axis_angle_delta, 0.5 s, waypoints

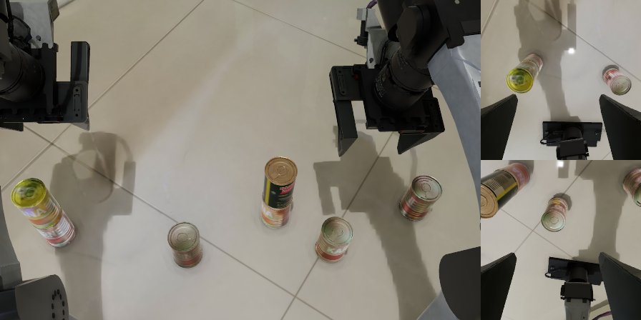R 278 -163 254, 22 11 -97, 11 -99 -9, 87. L 280 278 304, 49 0 -87, 2 -100 1, 87. Camera -102 21 806, 54 0 -84, 1 -100 0

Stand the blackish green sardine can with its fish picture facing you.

right position: 1.0 12.4 -4.9; rotation: -0.42 0.87 0.28 11.0
